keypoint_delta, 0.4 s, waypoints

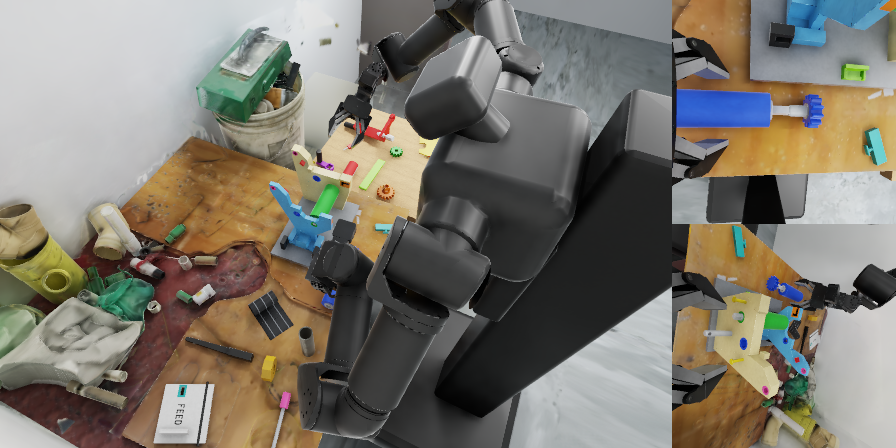R 13 829 879, -45 48 -75, -89 -26 36, 64. L 0 978 493, 12 96 24, 93 -2 -37, 70. Camera 1028, 0 82 58, 100 0 0

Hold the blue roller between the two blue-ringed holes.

R500500500496499502504501498 L501509502505501498497501502
